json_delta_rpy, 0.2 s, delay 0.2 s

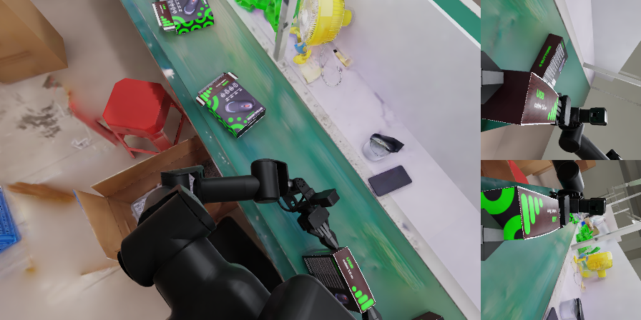R 228 -238 145, 42 89 -19, 83 -46 -32, 0. L 284 -57 142, -11 -97 -20, -94 3 35, 0. Camera 93 144 920, 20 22 -95, 74 -67 0

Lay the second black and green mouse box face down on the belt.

{"right": {"position": {"x": 22.0, "y": -6.3, "z": -5.0}, "rotation": {"roll": -1.1, "pitch": 0.0, "yaw": 0.0}}, "left": {"position": {"x": 21.8, "y": -6.7, "z": -5.2}, "rotation": {"roll": 0.7, "pitch": -0.5, "yaw": 0.2}}}
